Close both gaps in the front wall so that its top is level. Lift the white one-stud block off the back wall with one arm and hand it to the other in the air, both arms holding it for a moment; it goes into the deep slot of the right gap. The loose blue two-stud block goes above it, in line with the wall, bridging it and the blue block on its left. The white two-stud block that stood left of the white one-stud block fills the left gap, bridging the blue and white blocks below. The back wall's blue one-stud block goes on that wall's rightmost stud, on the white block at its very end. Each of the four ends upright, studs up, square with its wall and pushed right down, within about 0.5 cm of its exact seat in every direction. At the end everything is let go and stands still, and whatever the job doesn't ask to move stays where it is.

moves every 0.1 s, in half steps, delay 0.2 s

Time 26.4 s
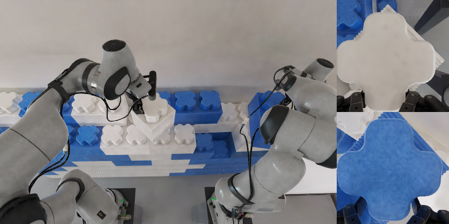C560 R665728387500600500580500559078e595618299 L475684361514599500500500400057e411615253

R500504506
R502504504
R502504504
R504502502
hold
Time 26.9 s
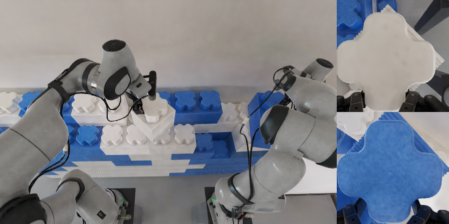C560 R665728388500600500580500560078e595618300 L475684361514599500500500400057e411615253

R502498502
R502496502
R502496502
R502496502500500500460
R502496502500500500460
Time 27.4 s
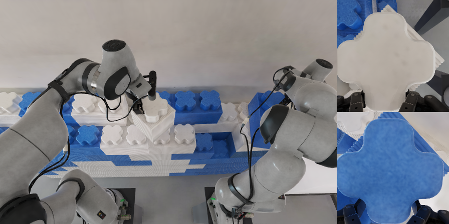C560 R665729388500600500580500560078e595619300 L475684361514599500500500400057e411615253

R502498502500500500460
R500500500500500500460
R500500500500500502460
R500500500500500502460
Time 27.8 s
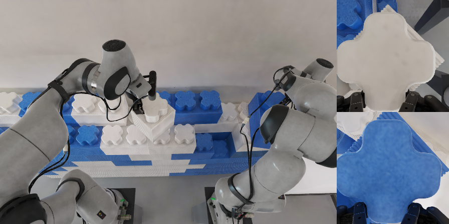C560 R665728388500600500580500560057e595619300 L475684361514599500500500400057e411615253

R500500500500500500460
hold
hold
hold
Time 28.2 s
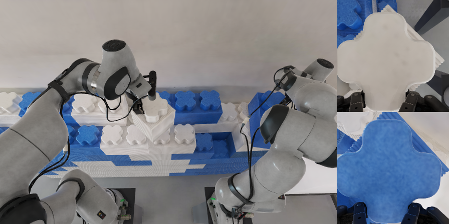C560 R666728388500600500580500560057e595619300 L475684361514599500500500400057e410615253

hold
R500476500
R500452500
R506430492498508500490 L526506493500492498490
R513412485498518500490 L553510487500486496490
R528424467498536500490 L593520475499476490490
R543442452498552500490 L624530462497472488490
R553466439498564500490 L649540454493466484490
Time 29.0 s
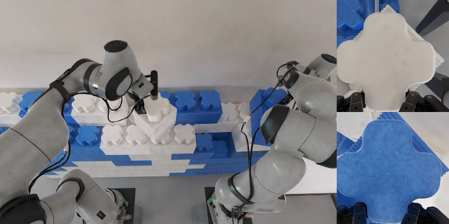C560 R667722390499600501583500556057e595618299 L478684360515599501505501400057e411615254

R557480435496568500490 L657544450491462482490
R555486437496570500490 L661546452491460480490
R551488443498570500490 L659546454491460480490
R551488447498570500490 L656544456491460480490
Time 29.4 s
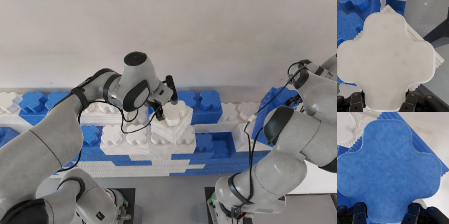C560 R675717383499600501596500529057e597618297 L499688354522597504522499402057e414614255

R551490449498572500490 L656544456491460482490
R551490451498572500490 L656548460489460481490
R553492451498572502490 L656552464489460481490
R555492453500572502490 L655562476489460481490
